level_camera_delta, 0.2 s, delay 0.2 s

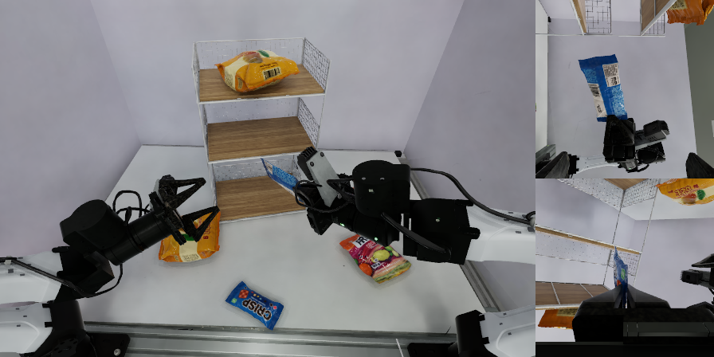R 67 367 380, -64 28 72, -69 21 -69, 5. L -115 375 364, 83 -19 52, -18 -98 -8, 84. Camera 668, 1 66 75, 100 -1 0

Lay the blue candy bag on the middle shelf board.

R495484510538513435495 L431493554518490550501
